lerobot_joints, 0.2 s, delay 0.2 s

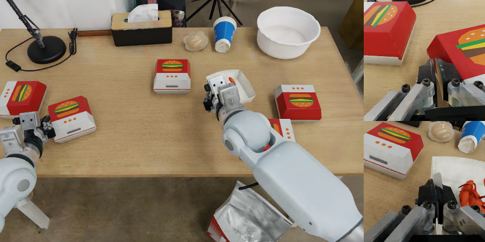R joints -96 -62 76 82 136 -28 21, 730 -136 117, 87 14 -47, 26 -94 21, 3. L joints -87 -32 107 -97 -135 24 -39, 680 370 56, 89 12 -44, 13 -99 0, 3. Camera 151 -33 761, 58 -1 -82, -3 -100 -1
{"right_j1.pos": -95.6, "right_j2.pos": -61.6, "right_j3.pos": 76.1, "right_j4.pos": 81.9, "right_j5.pos": 136.3, "right_j6.pos": -28.0, "right_j7.pos": 20.8, "right_grip.pos": 3, "left_j1.pos": -86.7, "left_j2.pos": -32.4, "left_j3.pos": 106.5, "left_j4.pos": -96.9, "left_j5.pos": -135.4, "left_j6.pos": 23.7, "left_j7.pos": -39.3, "left_grip.pos": 3}

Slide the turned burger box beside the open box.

{"right_j1.pos": -95.6, "right_j2.pos": -58.4, "right_j3.pos": 74.1, "right_j4.pos": 80.4, "right_j5.pos": 121.2, "right_j6.pos": -25.3, "right_j7.pos": -7.8, "right_grip.pos": 1, "left_j1.pos": -82.5, "left_j2.pos": -37.1, "left_j3.pos": 104.5, "left_j4.pos": -92.3, "left_j5.pos": -133.0, "left_j6.pos": 24.6, "left_j7.pos": -28.8, "left_grip.pos": 3}
